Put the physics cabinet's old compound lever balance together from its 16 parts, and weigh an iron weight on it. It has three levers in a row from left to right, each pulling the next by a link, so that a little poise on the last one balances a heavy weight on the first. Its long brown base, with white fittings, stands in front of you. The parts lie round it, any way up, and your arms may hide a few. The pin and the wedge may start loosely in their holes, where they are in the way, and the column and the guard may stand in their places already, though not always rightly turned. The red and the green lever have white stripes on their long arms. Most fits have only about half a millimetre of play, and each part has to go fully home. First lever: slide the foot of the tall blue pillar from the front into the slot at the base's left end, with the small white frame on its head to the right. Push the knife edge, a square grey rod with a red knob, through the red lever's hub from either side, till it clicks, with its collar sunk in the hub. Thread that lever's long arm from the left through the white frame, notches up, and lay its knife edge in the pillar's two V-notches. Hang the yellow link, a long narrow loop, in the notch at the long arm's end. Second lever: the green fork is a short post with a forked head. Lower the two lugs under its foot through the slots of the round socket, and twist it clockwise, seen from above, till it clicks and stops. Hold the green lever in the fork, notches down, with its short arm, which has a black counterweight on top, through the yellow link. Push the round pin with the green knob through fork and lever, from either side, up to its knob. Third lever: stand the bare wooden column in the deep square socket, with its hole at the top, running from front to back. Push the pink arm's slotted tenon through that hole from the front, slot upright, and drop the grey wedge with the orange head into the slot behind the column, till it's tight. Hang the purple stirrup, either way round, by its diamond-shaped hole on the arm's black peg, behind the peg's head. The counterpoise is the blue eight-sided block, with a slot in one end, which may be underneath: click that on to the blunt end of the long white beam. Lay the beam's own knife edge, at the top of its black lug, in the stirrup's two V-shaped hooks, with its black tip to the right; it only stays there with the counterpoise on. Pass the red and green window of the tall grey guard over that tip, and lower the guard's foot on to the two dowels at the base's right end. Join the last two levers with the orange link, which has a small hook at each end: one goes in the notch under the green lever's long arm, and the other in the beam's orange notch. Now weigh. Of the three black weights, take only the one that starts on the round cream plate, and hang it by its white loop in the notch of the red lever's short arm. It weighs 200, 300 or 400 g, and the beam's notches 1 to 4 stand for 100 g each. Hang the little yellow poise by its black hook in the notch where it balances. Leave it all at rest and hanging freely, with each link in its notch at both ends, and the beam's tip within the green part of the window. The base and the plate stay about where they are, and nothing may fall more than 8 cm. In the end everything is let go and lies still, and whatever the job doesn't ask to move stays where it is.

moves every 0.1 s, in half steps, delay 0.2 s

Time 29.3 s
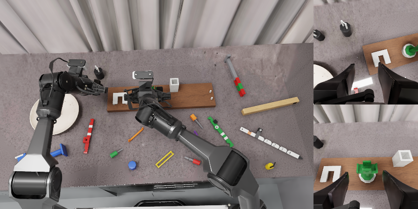C563 R493679358492571570600506505060 L446675355520587545597488481042

R502510493 L470514455487454477500
R502506496 L472516456487454477500
R500504497 L472520456487454477500
L474522454487454477500
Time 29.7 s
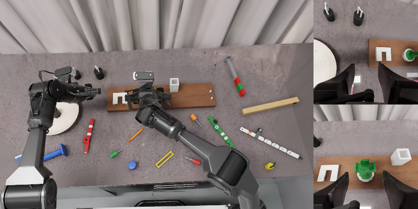C563 R494680357494572569600505504060 L440675348518587545597476507042

L477524455487454477500
L477524455487454477500
L478526453487454477500
L480528452487454477500
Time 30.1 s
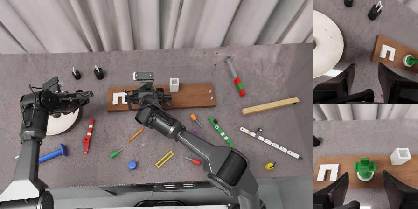C563 R494680357494572569600504504060 L436676341517588545589466532042

L483532452487454477500
L483534452484454477500
L484536454484454477500
L484538454484454477500
